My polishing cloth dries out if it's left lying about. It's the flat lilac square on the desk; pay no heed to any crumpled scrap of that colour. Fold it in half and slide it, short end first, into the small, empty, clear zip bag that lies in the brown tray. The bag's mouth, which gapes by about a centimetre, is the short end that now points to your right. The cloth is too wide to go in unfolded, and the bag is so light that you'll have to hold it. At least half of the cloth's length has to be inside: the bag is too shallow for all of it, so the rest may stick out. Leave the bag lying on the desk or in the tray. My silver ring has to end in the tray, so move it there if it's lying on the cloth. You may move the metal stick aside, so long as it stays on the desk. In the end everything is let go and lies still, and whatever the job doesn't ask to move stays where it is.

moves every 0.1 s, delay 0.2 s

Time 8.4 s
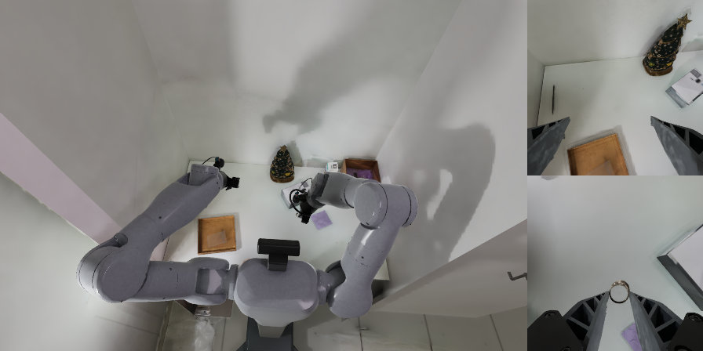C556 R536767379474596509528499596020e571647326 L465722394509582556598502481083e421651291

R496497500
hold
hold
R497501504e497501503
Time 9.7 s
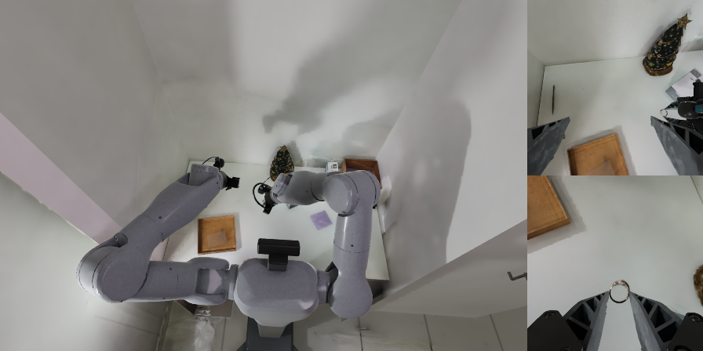C556 R498775399470590531541483590020e555658343 L465722394509582556598502481083e421651291

R420529472496508508490e467546524
R428525464493509507490e470544518
R439521461492509505490e473540512
R451515463492508504490e477534508
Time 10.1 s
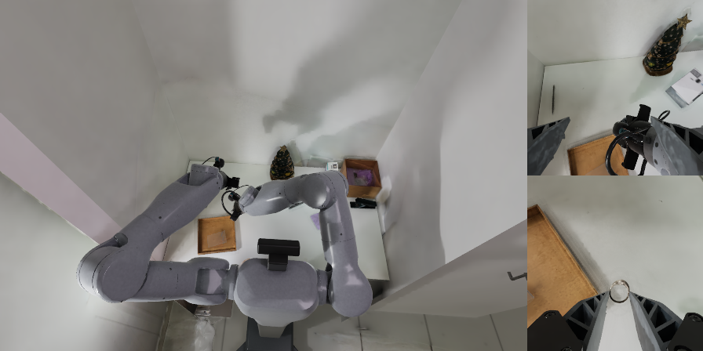C556 R466785395465587535554488583020e543675354 L465722394509582556598502481083e421651291

R465511469493506503490e484526504
R479506480495503502490e490516502
R491503491e496507501
R497501498
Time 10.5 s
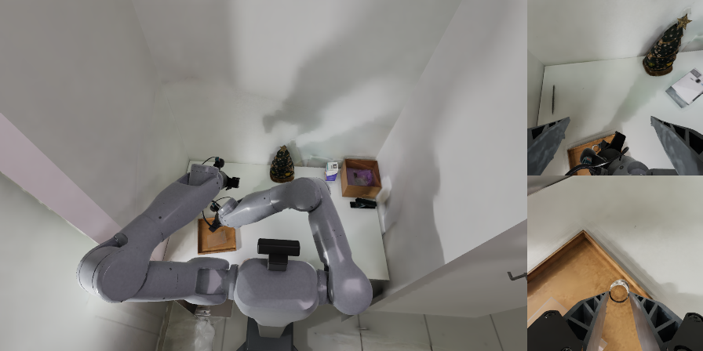C556 R449790384464588531563499578020e535687358 L465722394509582556598502481083e421651291

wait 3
R499502499
R500503498
R500504498
R500505499
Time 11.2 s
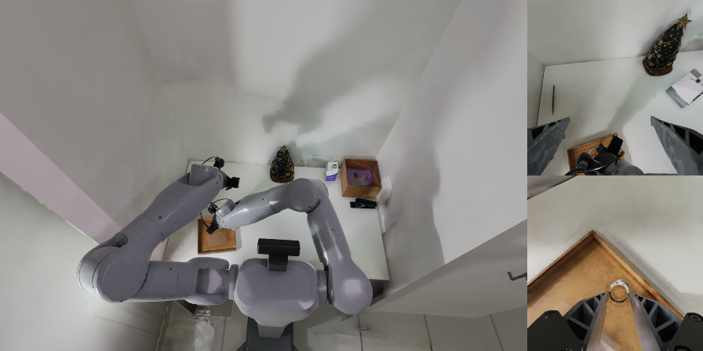C556 R447791382464588530563500577020e534688358 L465722394509582556598502481083e421651291

R500506499e502509504
R500505499e503509504
R500505498
R500504500
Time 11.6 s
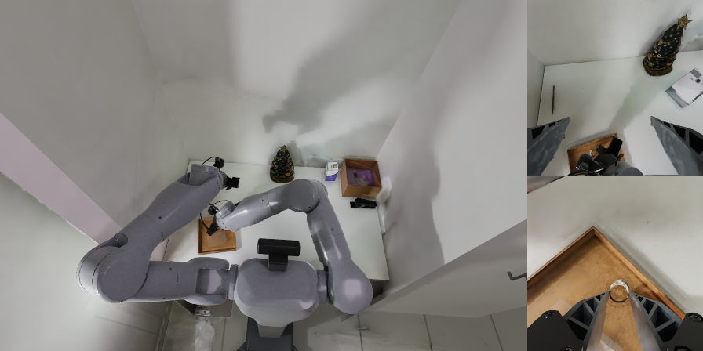C556 R447793382464588530563500578020e534690359 L465722394509582556598502481083e421651291

R500504501
R501505501
R500505500
R500503500
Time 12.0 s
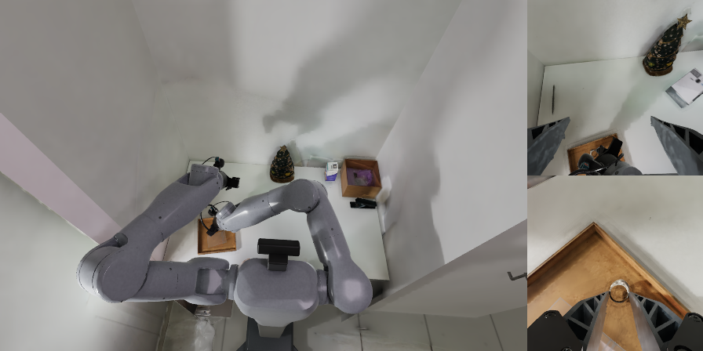C556 R447794381464588530563500577020e534692359 L465722394509582556598502481083e421651291

hold
hold
hold
R500493500500499500540
R500485500500498500540
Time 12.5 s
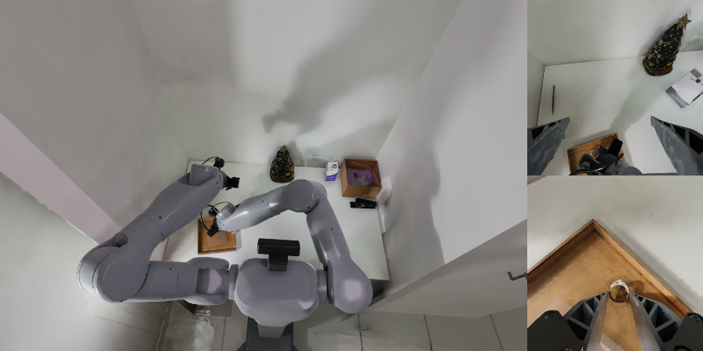C556 R447795381464588530563500577020e534692359 L465722394509582556598502481083e421651291

R510476500500492499540
R520472500500487498534
R532467502501485498521
R539465501501485498509
